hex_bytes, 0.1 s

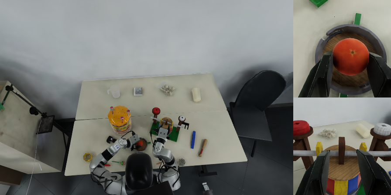R 121 947 436, 33 10 94, 94 -1 -33, 32. L -49 1129 383, 71 66 25, 35 -2 -94, 37. Camera 1159, 0 82 57, 100 0 0

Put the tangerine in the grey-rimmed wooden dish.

8008008008008008009997E97FE819800800800A35
